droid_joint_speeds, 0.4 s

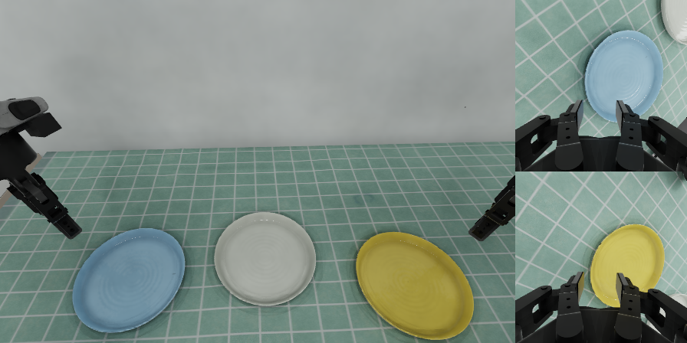R joints -7 -3 -4 -156 24 135 68, 328 -315 107, -20 33 -92, -55 74 39, 39. L joints 9 0 8 -152 -21 133 24, 340 355 107, -20 -33 -92, -54 -74 39, 39. Camera 80 45 481, 71 0 -71, -1 -100 -1

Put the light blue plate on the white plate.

[-0.02, 0.22, -0.02, 0.06, 0.22, 0.07, 0.01, 0.61, 0.04, 0.24, 0.03, 0.08, -0.20, 0.04, -0.01, 0.61]
